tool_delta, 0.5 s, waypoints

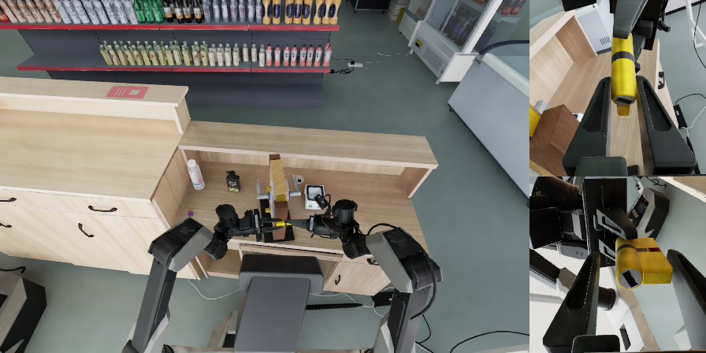R 84 704 404, -96 16 25, 25 89 39, 47. L 43 711 403, 99 -3 10, 11 37 -92, 17. Camera 1013, 0 76 65, 100 0 0

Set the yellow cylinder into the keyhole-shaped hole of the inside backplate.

R502506474492505500501 L500498498501500500483
